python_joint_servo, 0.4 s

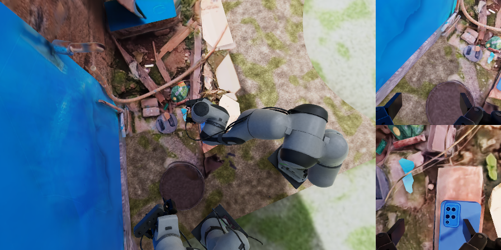R joints 30 29 -4 -121 2 149 57, 518 -59 131, 0 -3 -100, -54 -84 2, 88. L joints 5 -64 7 -162 1 125 7, 343 363 502, 47 -2 -88, 2 -100 3, 88. Camera 415 130 1429, 10 -9 -99, -67 -74 0
right.servo_j([0.517, 0.509, -0.066, -2.112, 0.031, 2.606, 0.989])
right.gripper.move(0.088)
left.servo_j([0.089, -1.122, 0.119, -2.827, 0.016, 2.182, 0.124])
left.gripper.move(0.088)

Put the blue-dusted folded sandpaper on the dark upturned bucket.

right.servo_j([0.455, 0.690, -0.032, -1.837, 0.031, 2.510, 0.858])
